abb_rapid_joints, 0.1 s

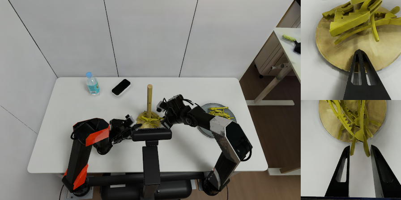R joints 40 96 -65 21 8 -16, 278 -86 93, 31 49 -81, 83 -56 -2, 23. L joints -43 118 -18 -83 -12 8, 285 37 15, 54 -76 -37, -82 -57 -2, 0. Camera -151 5 953, 54 -2 -84, -1 -100 2
T_ROB_R: MoveAbsJ [39.8,96.4,-65.4,21.2,8.5,-15.5], vmax, fine, tool0;
T_ROB_R: g_MoveTo 23.4;
T_ROB_L: MoveAbsJ [-43.4,118.1,-17.7,-82.6,-11.8,7.9], vmax, fine, tool0;
T_ROB_L: g_MoveTo 0.0;

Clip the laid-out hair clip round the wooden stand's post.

T_ROB_R: MoveAbsJ [41.1,100.2,-70.3,22.5,7.7,-14.7], vmax, fine, tool0;
T_ROB_R: g_MoveTo 0.4;
T_ROB_L: MoveAbsJ [-43.2,119.0,-17.3,-79.3,-11.8,7.8], vmax, fine, tool0;
